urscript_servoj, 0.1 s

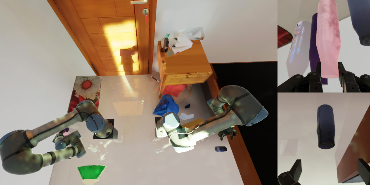R joints -160 -149 -103 -36 48 -63, -113 -862 212, -71 -3 -71, 0 -100 4, 88. L joints 37 -161 -131 38 45 244, 13 778 202, 45 59 -67, -81 58 -3, 29. Camera -196 -46 1429, 46 0 -89, -4 -100 -2
servoj([-2.7886, -2.5998, -1.7890, -0.6231, 0.8355, -1.1034]) # right
rq_move(0) # right
servoj([0.6528, -2.8180, -2.2819, 0.6682, 0.7790, 4.2661]) # left
rq_move(171) # left

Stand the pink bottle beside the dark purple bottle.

servoj([0.6303, -2.8192, -2.2381, 0.6535, 0.7880, 4.2331]) # left
rq_move(255) # left
